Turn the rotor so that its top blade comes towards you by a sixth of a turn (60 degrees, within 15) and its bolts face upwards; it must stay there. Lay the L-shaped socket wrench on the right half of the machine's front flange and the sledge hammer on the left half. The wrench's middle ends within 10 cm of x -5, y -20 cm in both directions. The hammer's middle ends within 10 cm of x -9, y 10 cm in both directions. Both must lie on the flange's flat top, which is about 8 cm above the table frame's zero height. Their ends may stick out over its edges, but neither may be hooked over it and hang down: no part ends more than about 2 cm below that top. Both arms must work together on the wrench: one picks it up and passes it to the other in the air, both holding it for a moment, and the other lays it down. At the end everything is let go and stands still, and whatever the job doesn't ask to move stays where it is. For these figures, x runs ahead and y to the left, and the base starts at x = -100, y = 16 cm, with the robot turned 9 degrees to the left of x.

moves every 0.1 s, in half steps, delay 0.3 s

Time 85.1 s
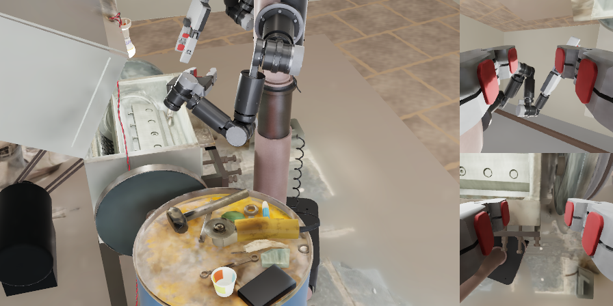C537 R442798822461592489475501597090e501758850 L470777745521527594402502521063e503769631 E524560

L490512511485506531500
L490512511485508531500
L488514511485510531496
L488514511485510531500
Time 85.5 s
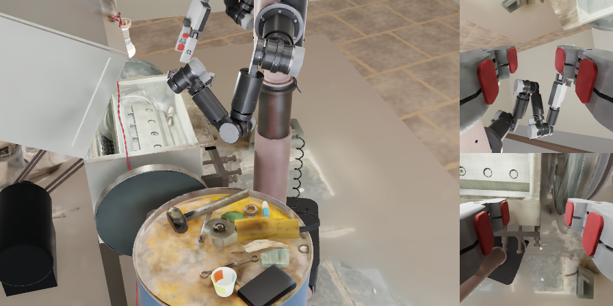C537 R442798822461592489475501597090e501758850 L467781747515543589405481526063e498767633 E524560

L487514513486512529500
L487514513486512529500
L485514512485512531500
L485514512486514529500
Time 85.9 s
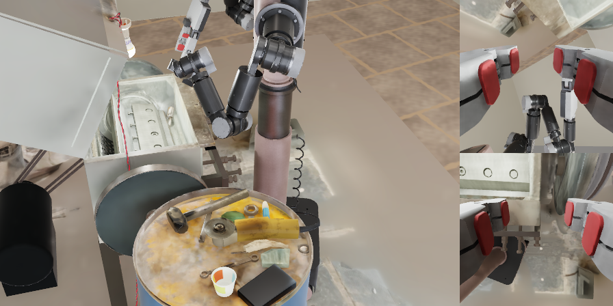C537 R442798822461592489475501597090e501758850 L464784750510556583414463535058e492764636 E524560

L485516512486516529500
L485514512487516527500
L492508506493510515500
L492508506493508515496
